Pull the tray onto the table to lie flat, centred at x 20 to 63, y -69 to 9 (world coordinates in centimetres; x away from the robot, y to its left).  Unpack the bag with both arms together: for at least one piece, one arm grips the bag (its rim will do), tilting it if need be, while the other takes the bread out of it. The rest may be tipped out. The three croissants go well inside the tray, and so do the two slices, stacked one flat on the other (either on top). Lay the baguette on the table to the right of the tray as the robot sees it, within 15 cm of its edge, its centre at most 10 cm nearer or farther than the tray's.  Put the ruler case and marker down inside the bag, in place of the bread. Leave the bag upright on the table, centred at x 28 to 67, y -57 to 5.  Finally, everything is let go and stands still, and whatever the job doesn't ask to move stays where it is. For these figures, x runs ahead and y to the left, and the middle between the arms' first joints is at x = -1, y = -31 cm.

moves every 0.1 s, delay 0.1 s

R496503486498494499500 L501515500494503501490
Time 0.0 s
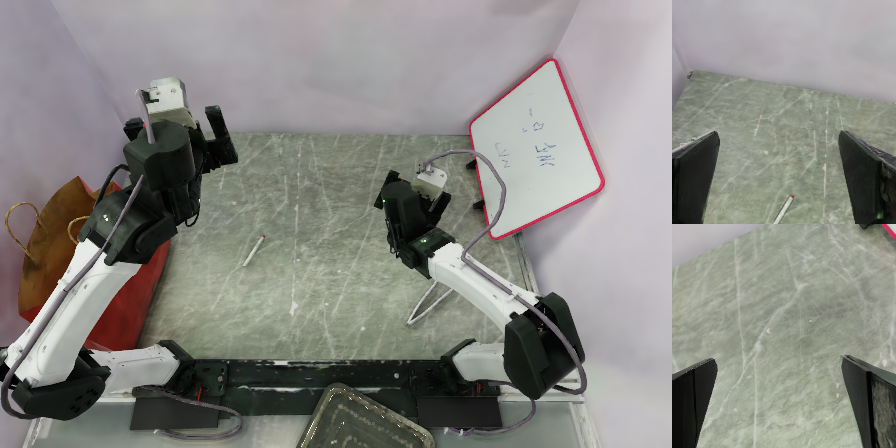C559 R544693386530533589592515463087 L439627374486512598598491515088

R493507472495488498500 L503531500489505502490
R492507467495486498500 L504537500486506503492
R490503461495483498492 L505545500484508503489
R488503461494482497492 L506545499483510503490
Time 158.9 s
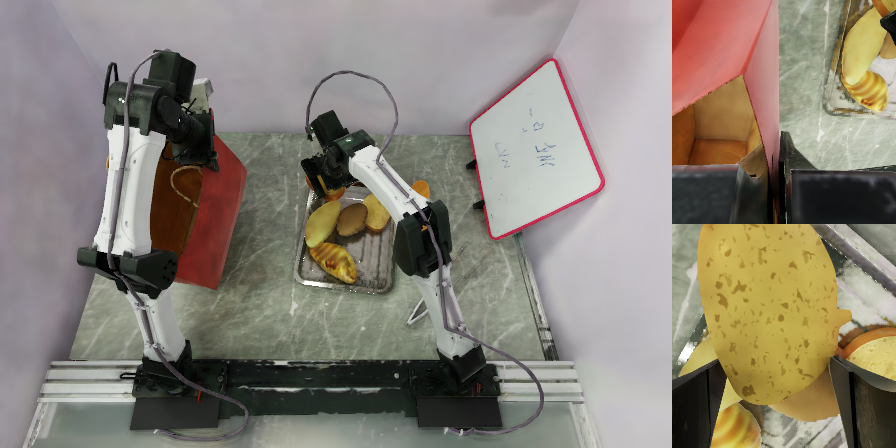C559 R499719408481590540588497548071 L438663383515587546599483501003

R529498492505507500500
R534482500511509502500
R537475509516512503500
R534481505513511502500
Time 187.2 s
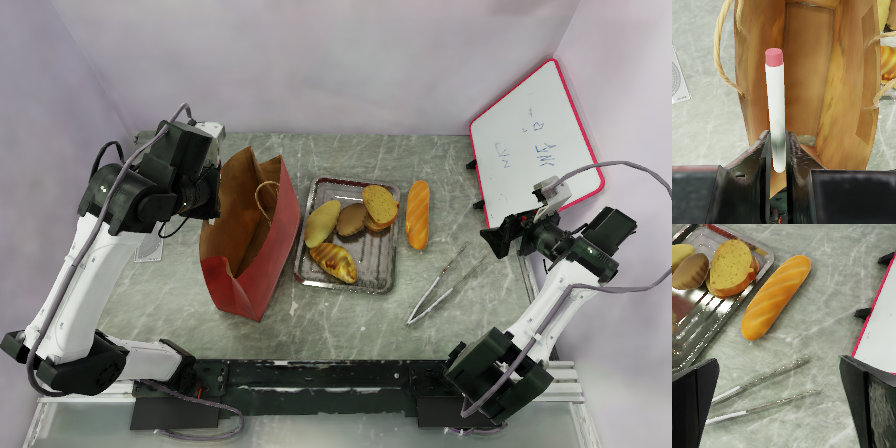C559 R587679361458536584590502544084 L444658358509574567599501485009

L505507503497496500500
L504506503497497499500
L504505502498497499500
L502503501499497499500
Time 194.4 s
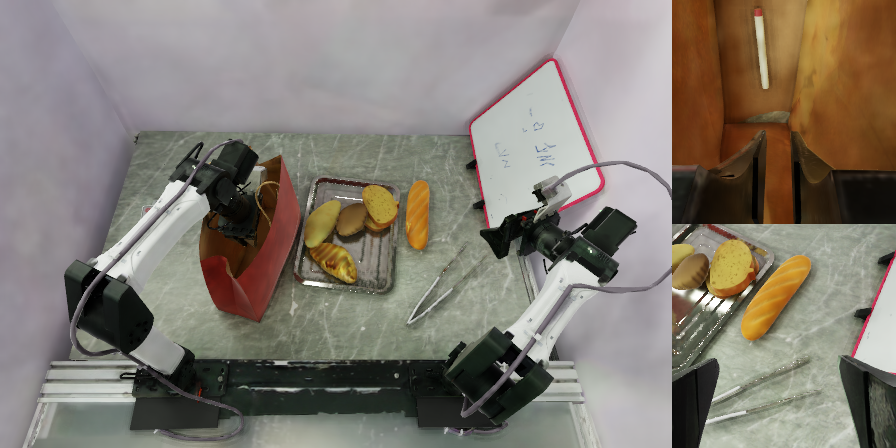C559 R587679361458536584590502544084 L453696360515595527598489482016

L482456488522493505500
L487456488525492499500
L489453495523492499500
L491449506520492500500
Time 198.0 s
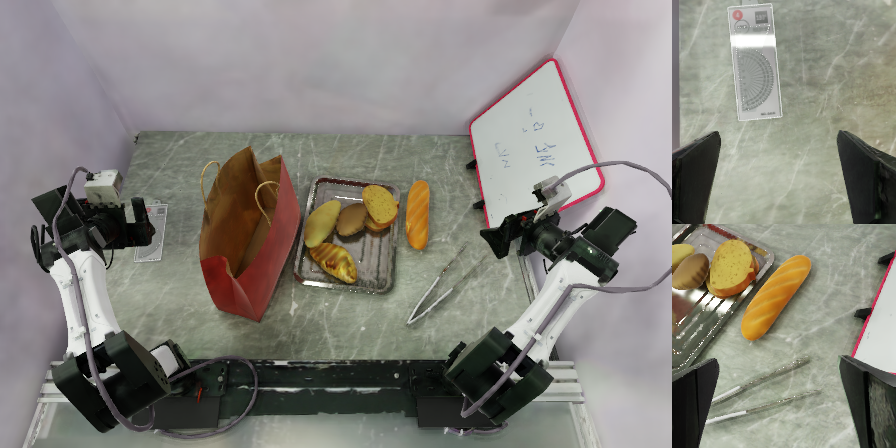C559 R587679361458536584590502544084 L387700366499564577600497503086

L483518515507496503500
L484511516508496503500
L484506515509496504500
L484507513508495503500
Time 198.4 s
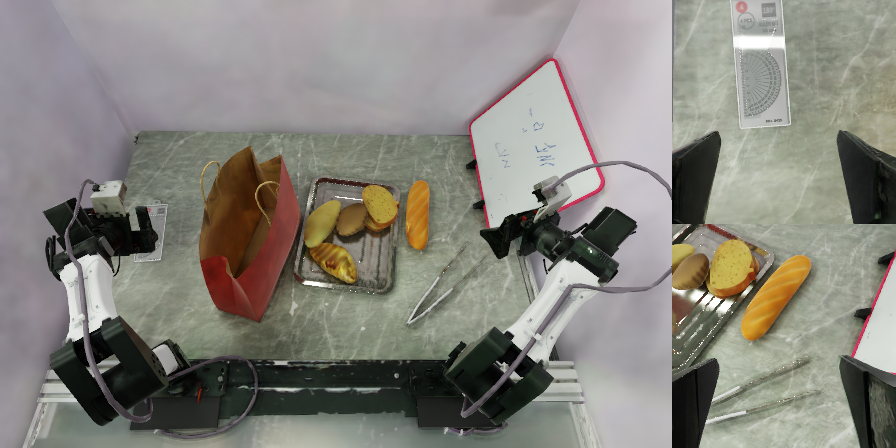C559 R587679361458536584590502544084 L384710368497563578600498505086

L485508511506495502500
L486504511506496502500
L487501510506496503500
L488500508506496502500
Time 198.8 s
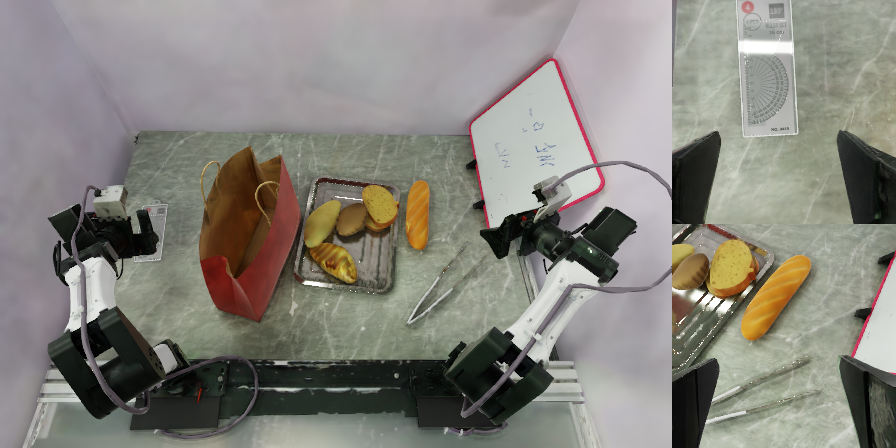C559 R587679361458536584590502544084 L382714369496562579600498506086

L488500508505496502500
L488501507504496502500
L489502507504496502500
L490499506504496501500
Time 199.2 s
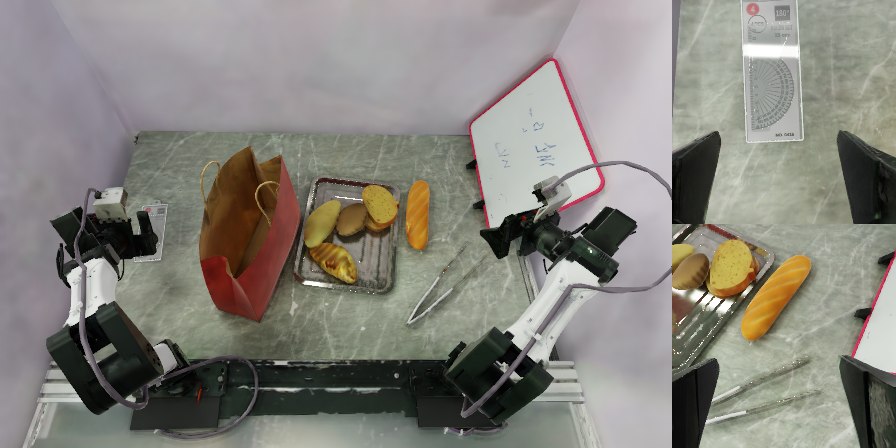C559 R587679361458536584590502544084 L382716370495561579600498507086

L491497505504496501500
L491493505504496502500
L492493505503497502500
L492494504503497501500
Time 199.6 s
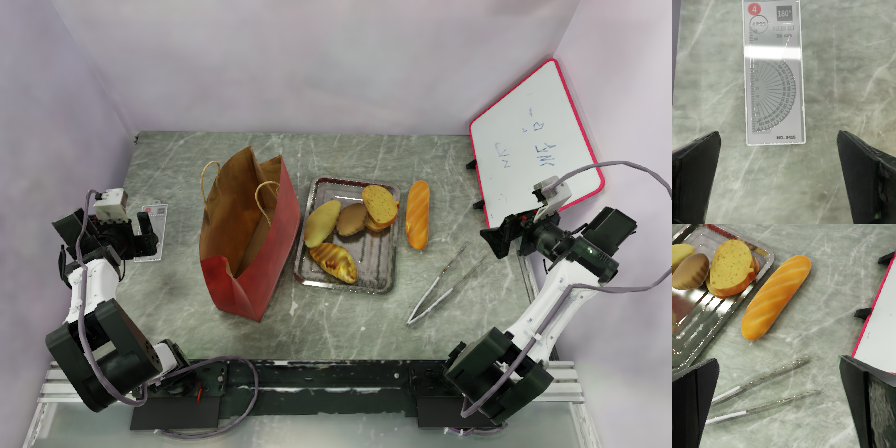C559 R587679361458536584590502544084 L381717371495560580600498508086

L492494504503497501500
L493494504503497501500
L495496503502498501500
L497497502
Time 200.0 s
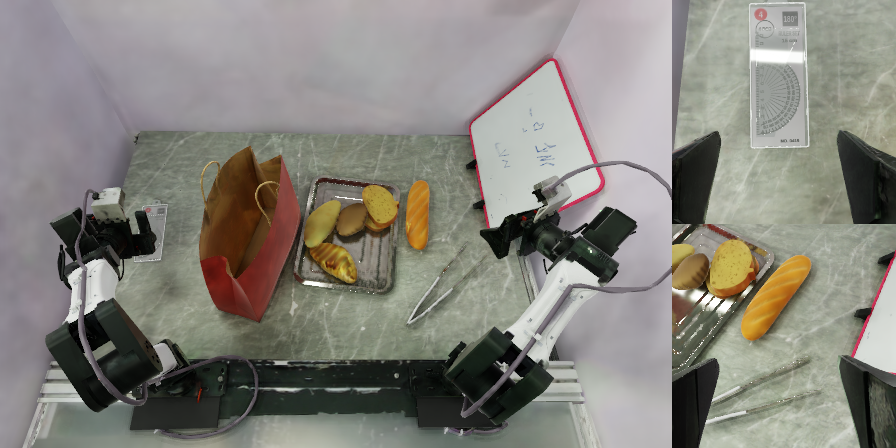C559 R587679361458536584590502544084 L379715371492558581599499510086

L498498501
hold
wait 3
L500514500
L500529501
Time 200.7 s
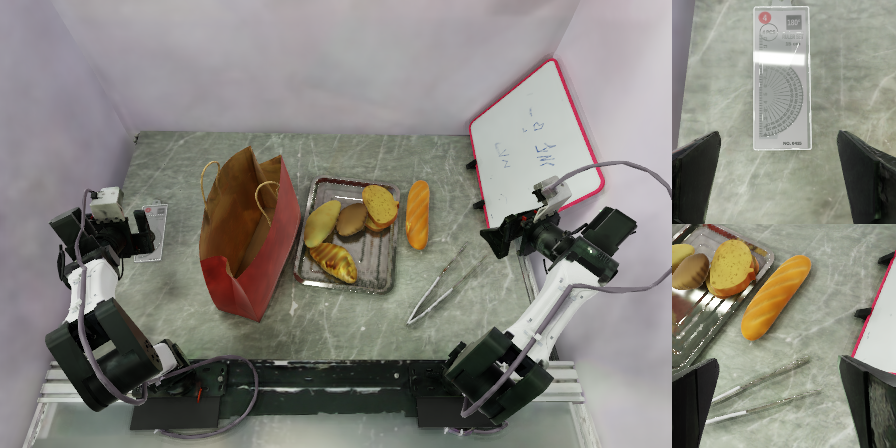C559 R587679361458536584590502544084 L379715372492558581599499511086

L501530500
L502536499
L500528501
L499526503503500502500
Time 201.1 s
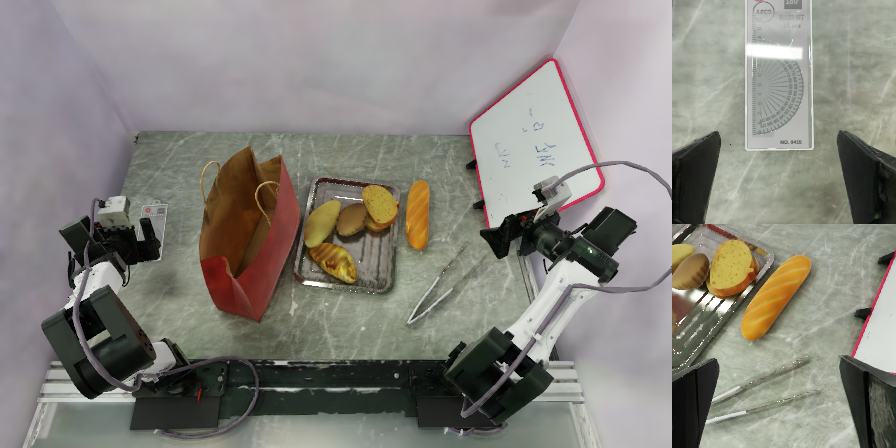C559 R587679361458536584590502544084 L379726371493559580599498511086

L500520501
L499515502502500502500
L499511503503500503500
L500513502
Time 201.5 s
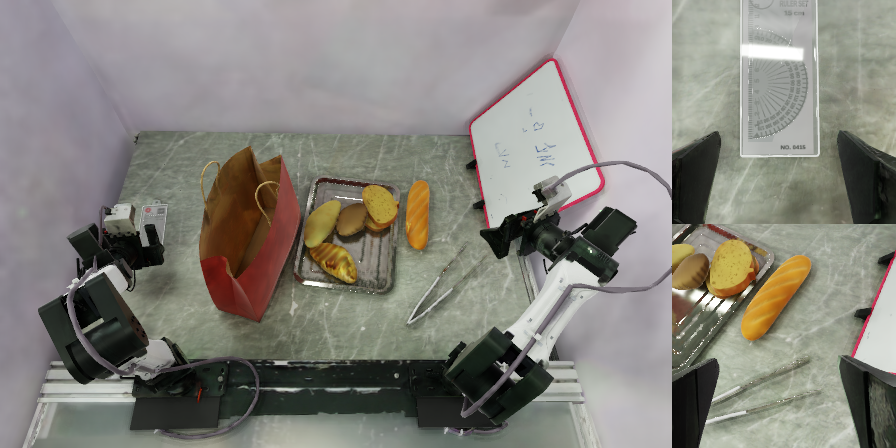C559 R587679361458536584590502544084 L379732372492558581599499511086

L502515499
L502512499
L501510500
L502510499
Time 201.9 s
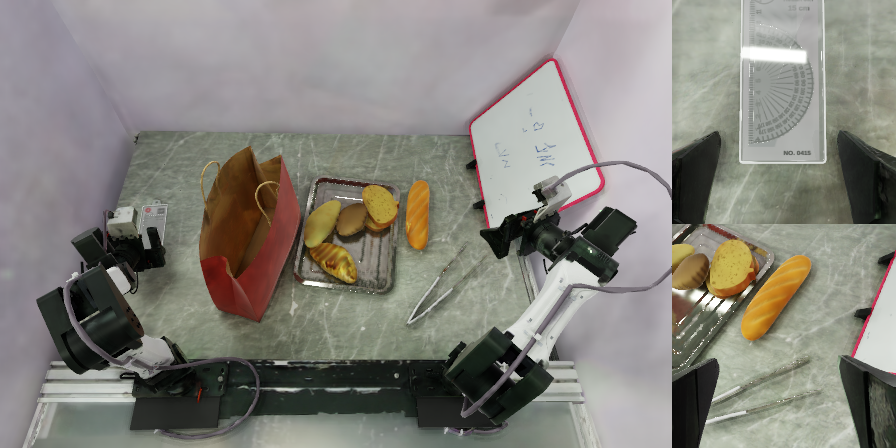C559 R587679361458536584590502544084 L379736372491558581599499511086

L503512498
L503511498
L503508498
L503505498
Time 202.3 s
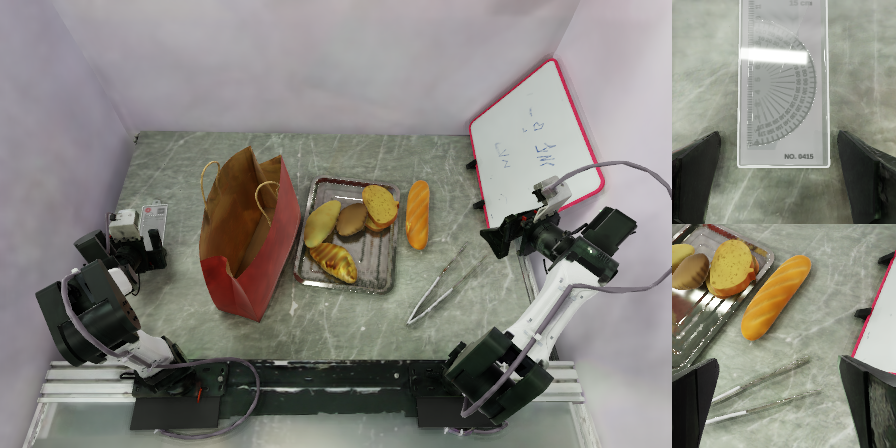C559 R587679361458536584590502544084 L379738372491558581599499511086

L503504498
L504504497
L504504497499500499494
L504504497499500499494
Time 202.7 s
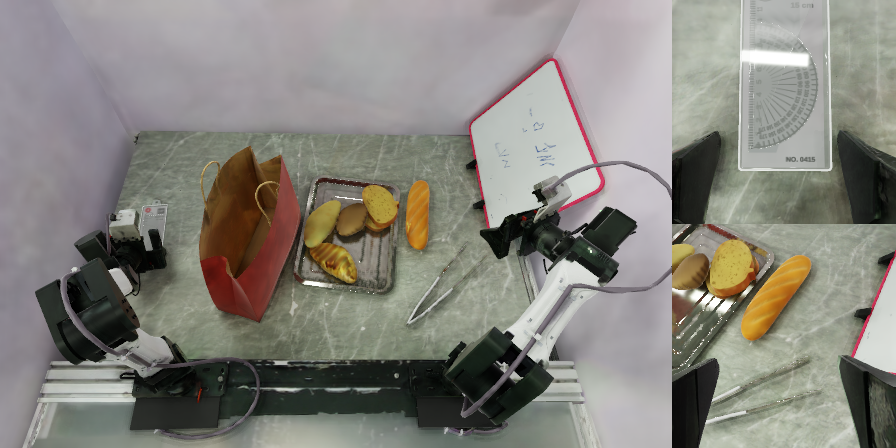C559 R587679361458536584590502544084 L379738372491557582599499511083

L503502498499500499488
L502502498499500500488
L501502498499500500488
L501502498499500500488
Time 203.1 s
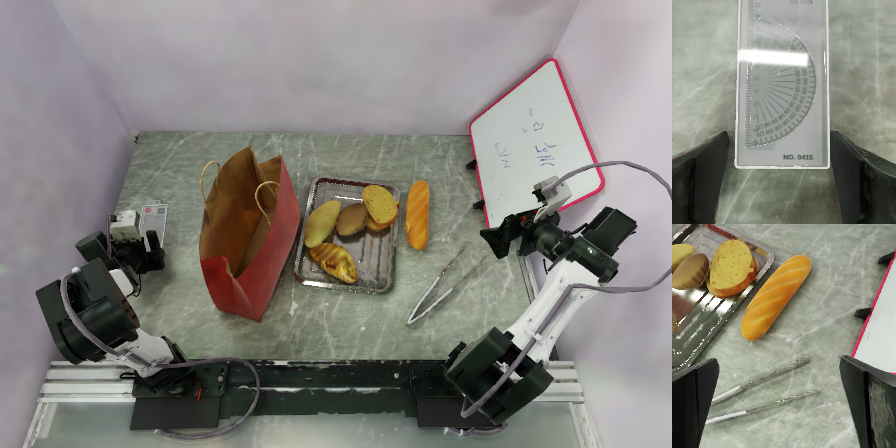C559 R587679361458536584590502544084 L379738372491557582599499512070

L501502498499500500488
L501502498499500500488
L501502498499500500494
L501502498499500500494
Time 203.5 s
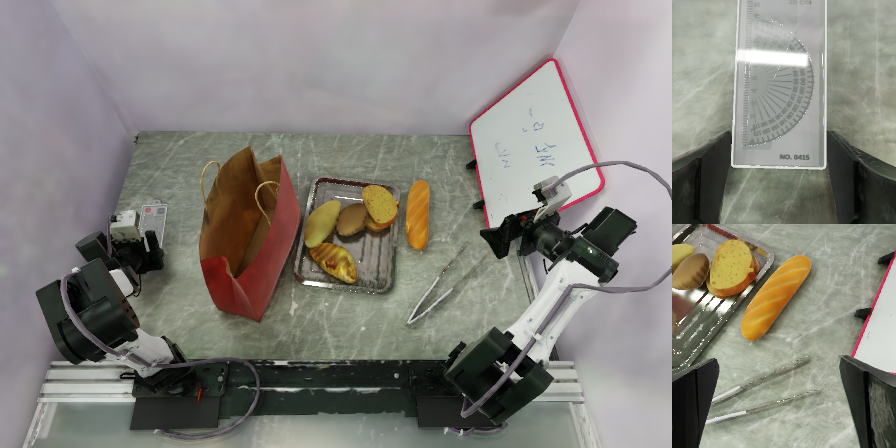C559 R587679361458536584590502544084 L379738372491557582599499512068

L501502498499500500494
L501502498499500500504
L501502498
L501502498
L501502498
L501502498
L501502498
L501502499
L501502499
L501502499
L501502499
L501502499
L501502499
R488492497495499506500 L502487498
R476483495490498512500 L502472498499501499500
R471478493488498516495 L503457497501503498500
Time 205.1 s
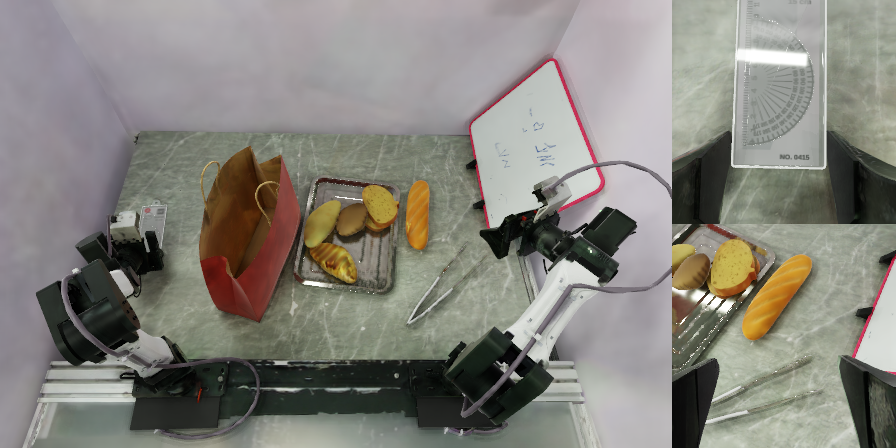C559 R583677360455536582589508545084 L380737369491560579599498512068

R470476493487498516495 L501444501505505499500
R473482491486500517500 L498434506510506499500
R481489493488501514500 L498445509510506499500
R481489493489501513495 L501445508511508498500
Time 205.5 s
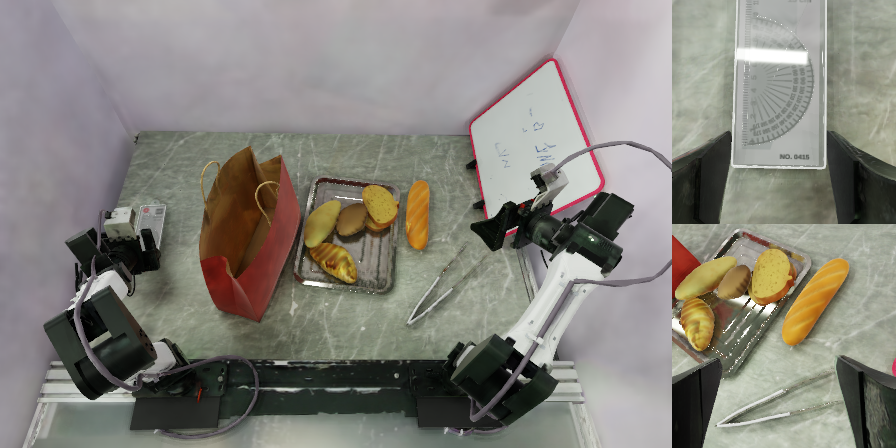C559 R576671359449537577586522546080 L381727367493560580599497510068

R481487494489500513495 L503444508511509498500
R477483494489499514500 L503435507513510498500
R482485496491499511500 L501437510514508500500
R481485495490500512500 L503435509515509500500
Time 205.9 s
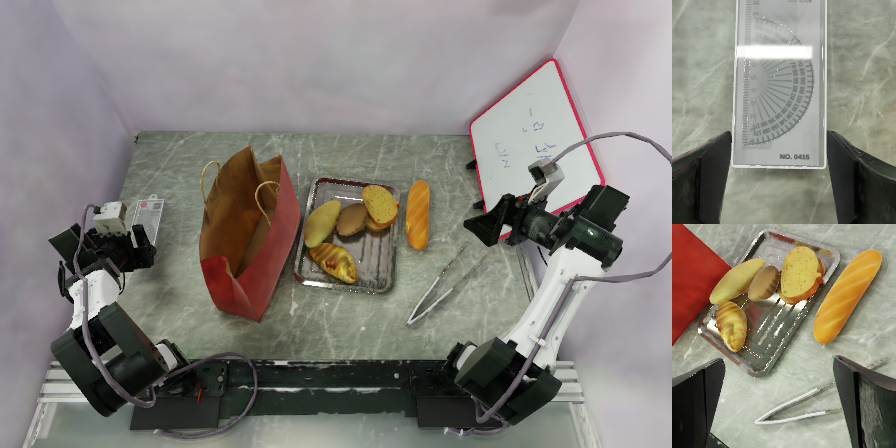C559 R570668358444538573582537544075 L382715365500557582600493505068

R479483495490500513500 L506437507514510499500
R476480494489499515500 L506432505514511498500
R481483495492499512500 L504438507514509500500
R481483495491499513495 L507436506514510500500
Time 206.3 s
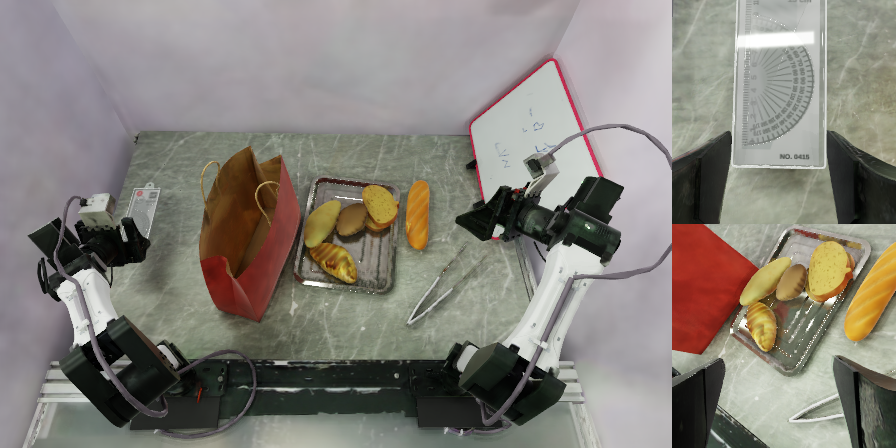C559 R565664356439538570577549541075 L383704364506553585600490500068

R479482495491499514495 L510437503513510499500
R475478495490498515494 L510430502514511499500
R479480495493498513500 L507437504514509500500
R479479495493498513495 L511438502514510500500
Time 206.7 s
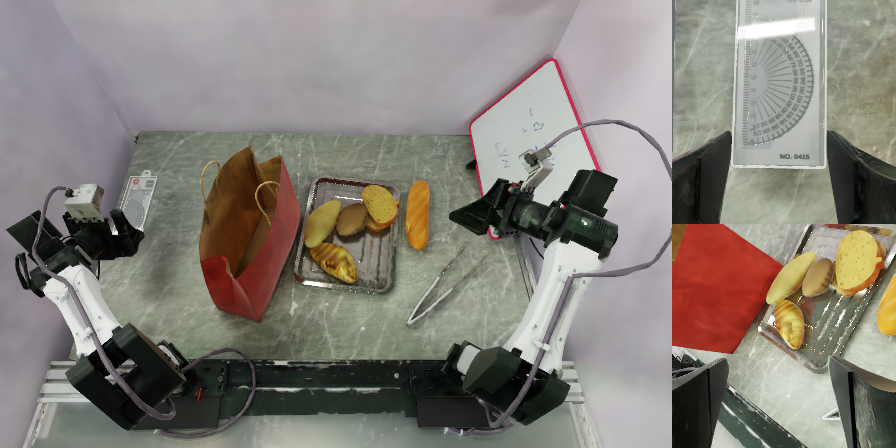C559 R560661355435537566572559537069 L384693363511549586599488495068

R478479495492498514495 L515439500513511499500
R474476494491498515500 L516432499514512499500
R479478496494498513500 L513438501514511500500
R480477496494499513500 L518441500514512500500
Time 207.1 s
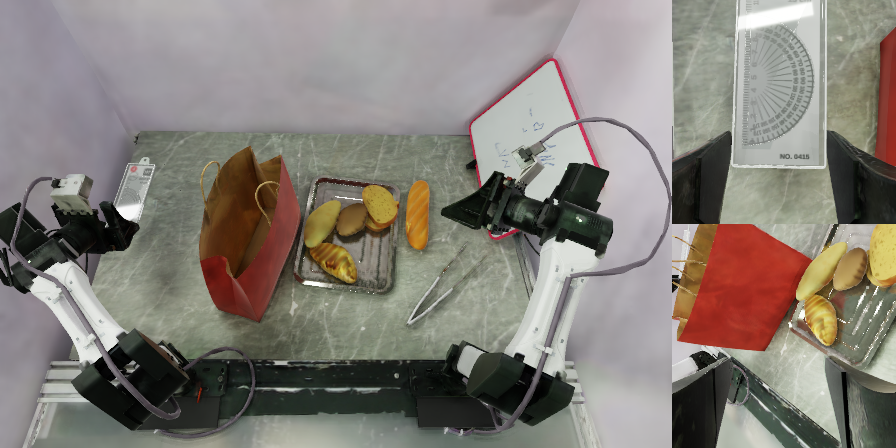C559 R553657354429535561562572530064 L388681362518544588598486487068

R480475496495499513500 L524444498513513499500
R475471495495498514500 L528438496514513499500
R480474495498498511500 L523443498513511500500
R480473496498498511495 L528445497513512500500
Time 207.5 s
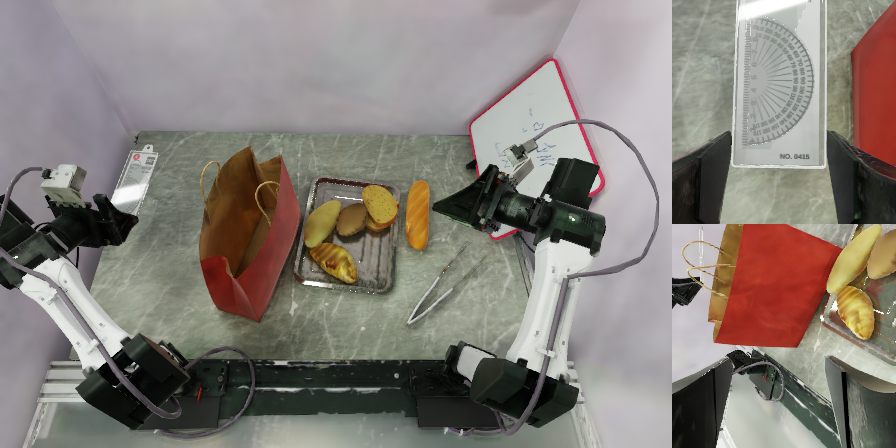C559 R547653353425532558553581524063 L393671360525539588597484479068

R480473496497498512495 L533448496512513500500
R476472496495498514494 L538445496512514500500
R481476496497498511500 L534450497512512501500
R481477496496499512495 L537450496511513501500
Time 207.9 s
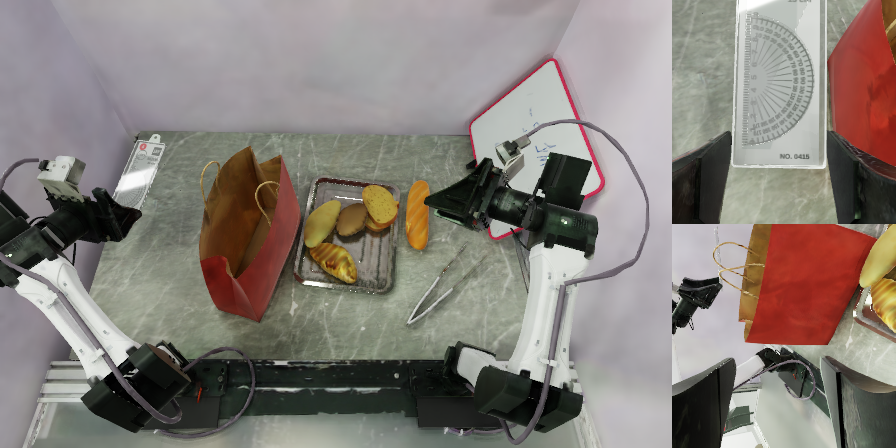C559 R541647352421527555544588520057 L400662359532536588595485472068

R481479496494499512495 L539452495510513500500
R477479497493498514500 L544449495510515500500
R482483498495499511500 L537455496509512499500
R483483499495499511500 L538457494508513500500
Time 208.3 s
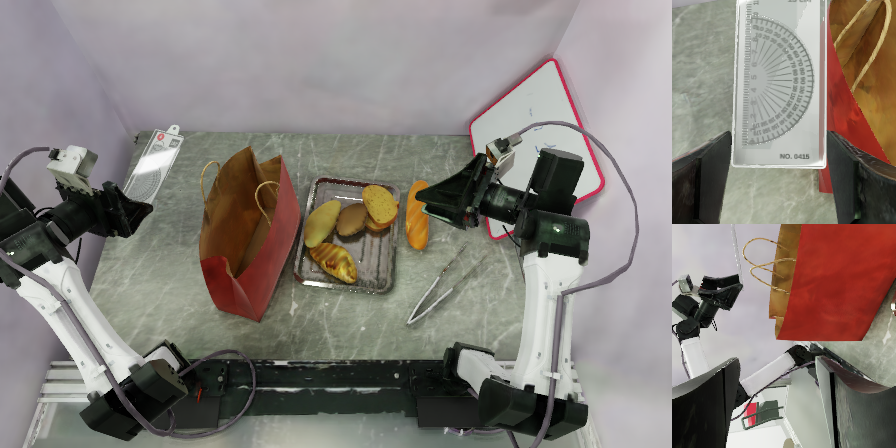C559 R535643350417522551534593514053 L409655358540534585592487462068

R483481500494500512500 L541458493507513500500
R479479500493500513500 L546456492507515501500
R484483501495501510500 L535462494506511501500
R485481502495502510495 L533466494505510501500
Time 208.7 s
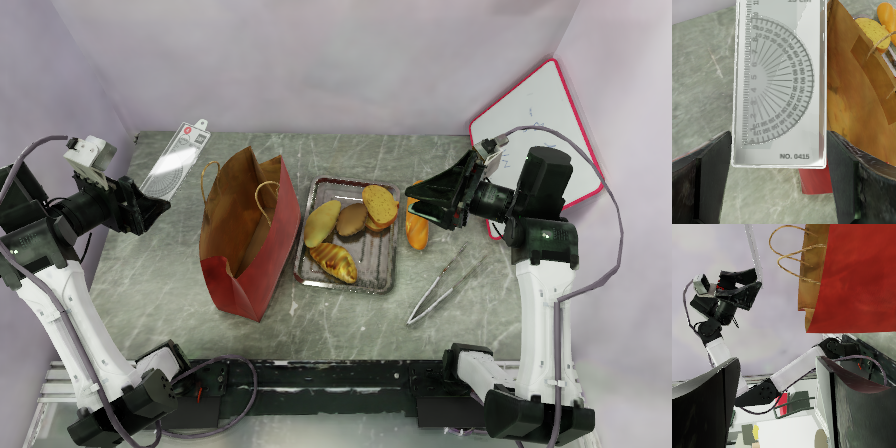C559 R529639348413516547522597507053 L421647355551533579586489449068

R484481503495503511495 L535468493504511502500
R480480503493503513493 L543466493504514503500
R485484504495503510500 L532470495504510502500
R493486507499505507500 L531473496504509503500
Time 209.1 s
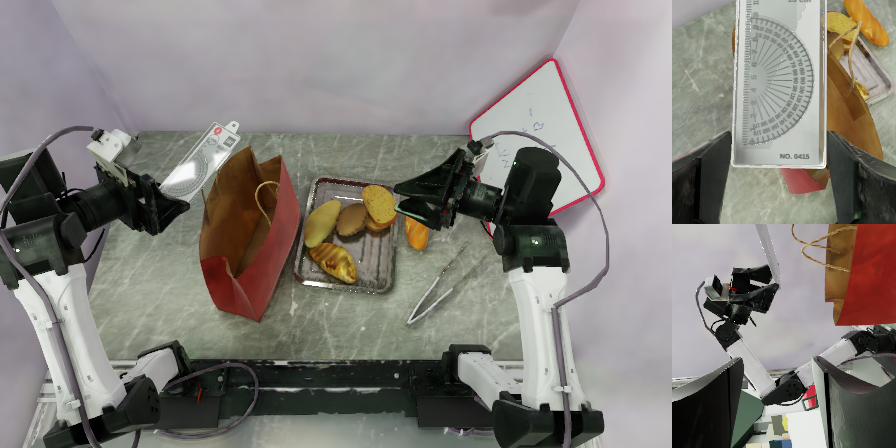C559 R522634347410511543511599498045 L433642352561536571578492437068

R500490509501505504500 L532476495503510503500
R502494508502505502500 L540475494503513503500
R502496507503504501500 L543475493504514503500
R502497506503504500500 L542477494503512503500
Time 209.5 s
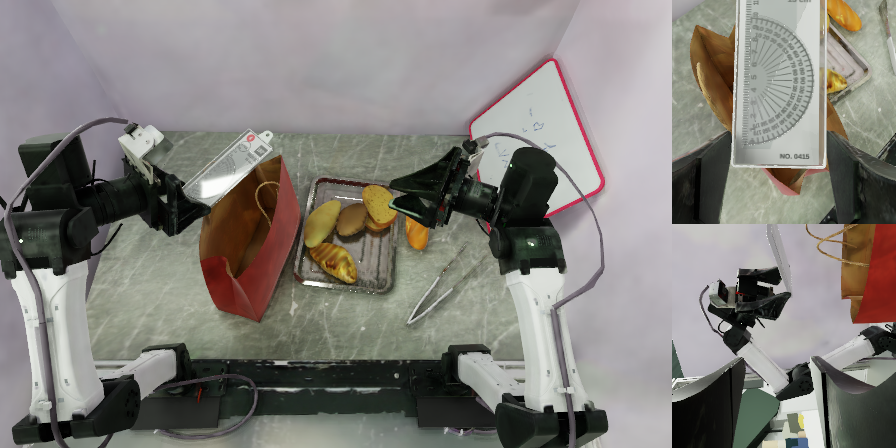C559 R522633347411509544509600497045 L444640349568541561568494427068

R501498505503503500500 L544478493504512503500
R501499503503503500500 L531477497505507501500
L531479498504507500500
L533478498504507500500
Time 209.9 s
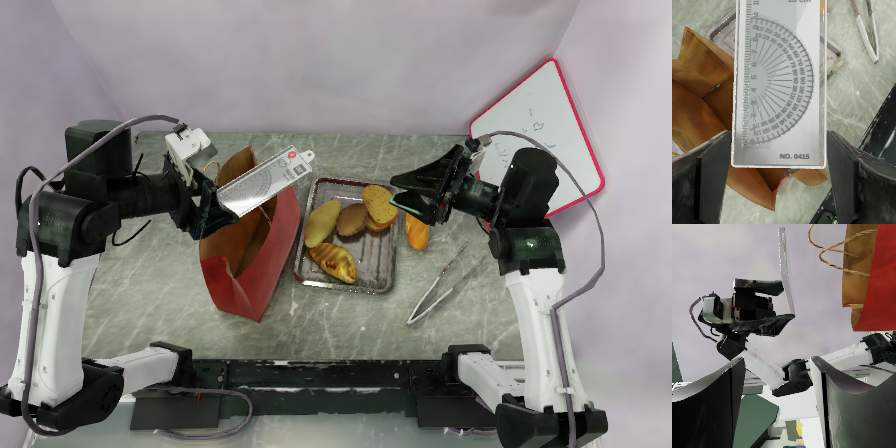C559 R523633349412508547508600499045 L457641346573549548557495418068

L540476495505510500500
L535476495505509498500
L528478498505506497500
L523477499505504496500
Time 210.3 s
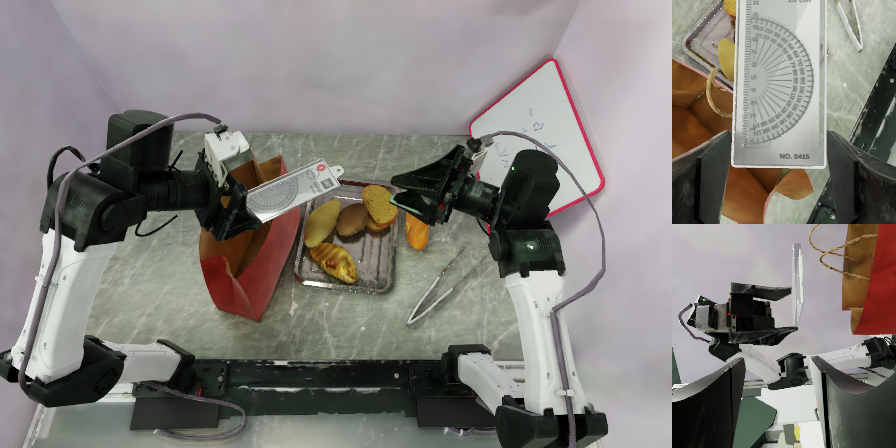C559 R523632349412507548508600500045 L467641344575554538547497412068

L524476498505505496500
L523476498505505495500
L520477499505504494500
L517478499504503494500
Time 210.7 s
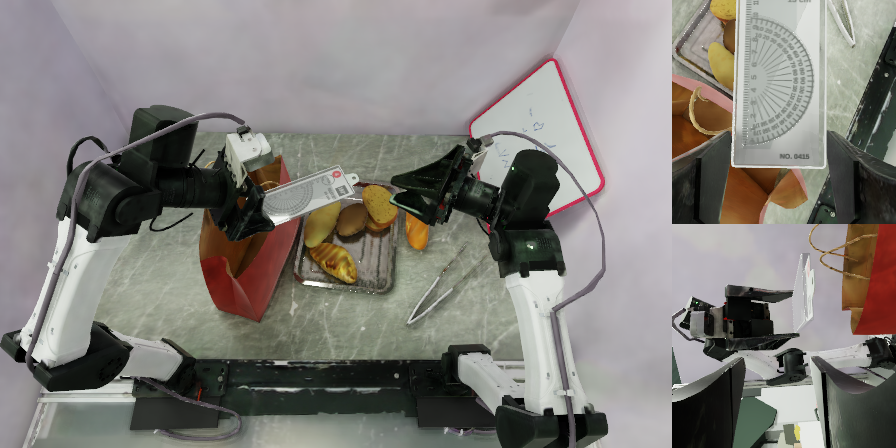C559 R523632349412507548508600500045 L473641343576556534542498409068

L516476499505503493500
L516475499505503493500
L516476499505503493500
L516477499505503493500
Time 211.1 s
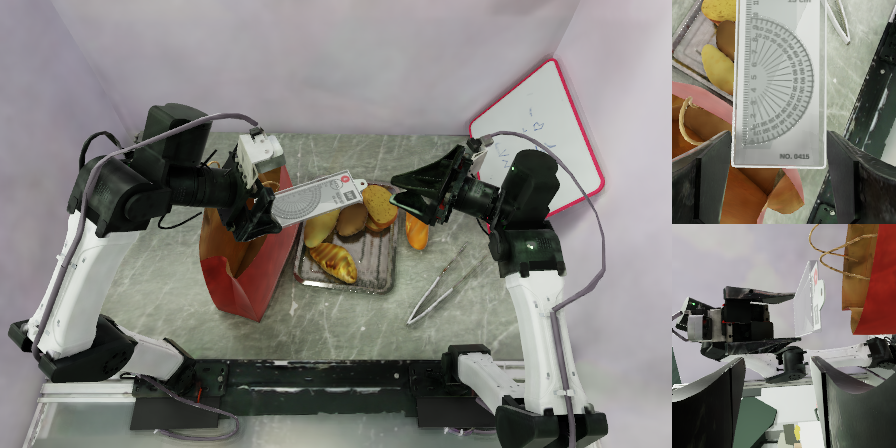C559 R523632349412507548508600500045 L475641342576557531539498408068

L513477500505502492500
L510477500505501492500
L508476501505501491500
L508475501505500491500
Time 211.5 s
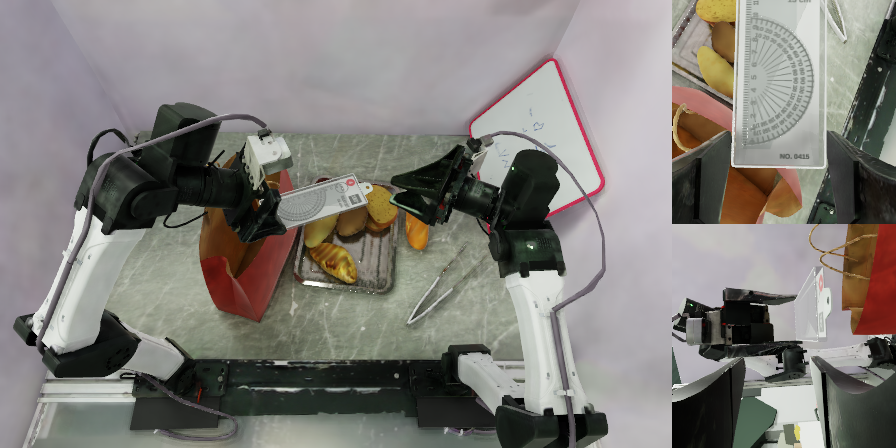C559 R523632349412507548508600500045 L476641342576558530538498408068

L508475501505501491500
L508476501505501491500
L508478501505501492500
L507484501504501494500
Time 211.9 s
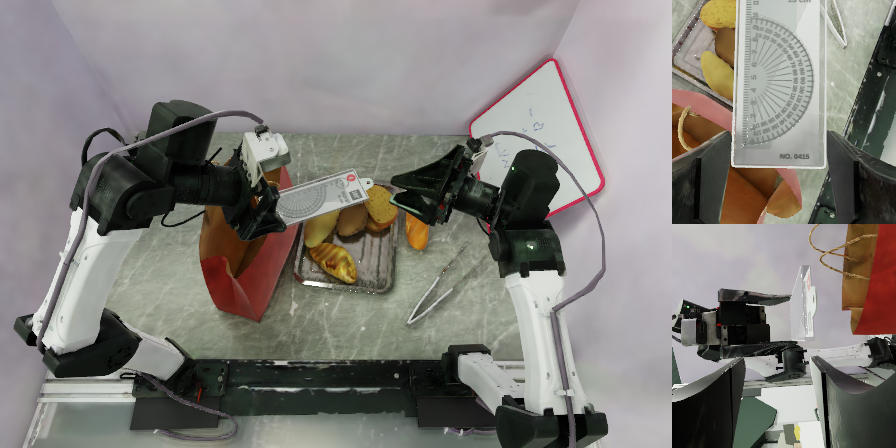C559 R523632349412507548508600500045 L477637342577555532539499408068

L506489500503501495500
L505493500502501497500
L503497500
L501500500
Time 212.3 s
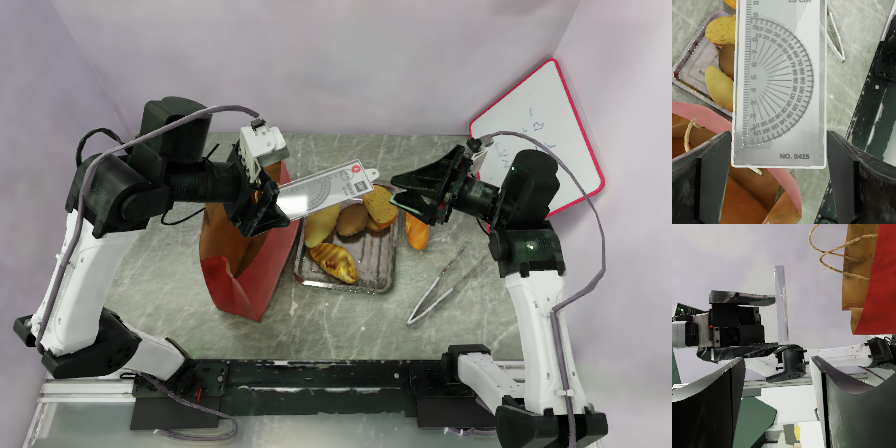C559 R523632349412507548508600500045 L479635342580551533538499408068

hold
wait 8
R487500506
R477500511
R476500512
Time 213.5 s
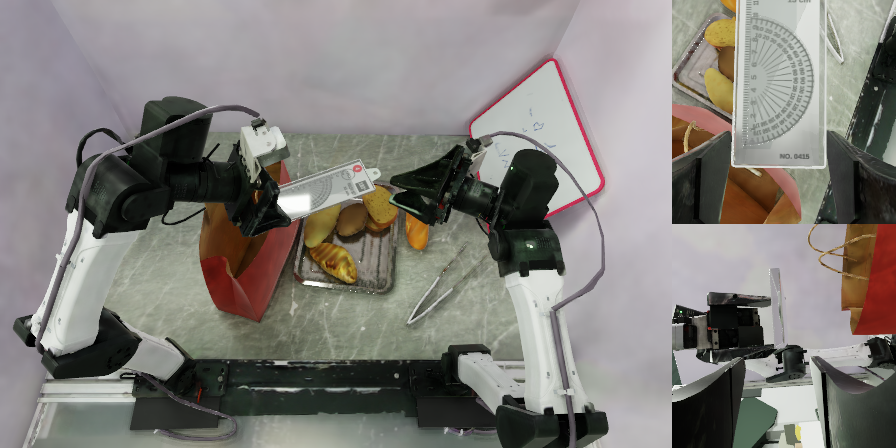C559 R520634349412509546509600498045 L479635342580551532538499407068

R478497515
R484492515503504501500
R485490514504504502500
R488488511504503502500
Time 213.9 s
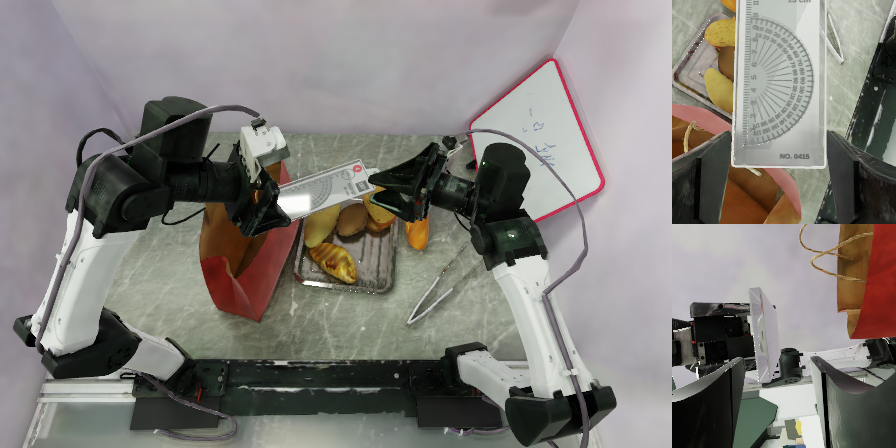C559 R513637353411512544511599495045 L479635342580551532538499407068

R491486509505503503500
R493484507505503503500
R492483506505502503500
R491484506505502503500
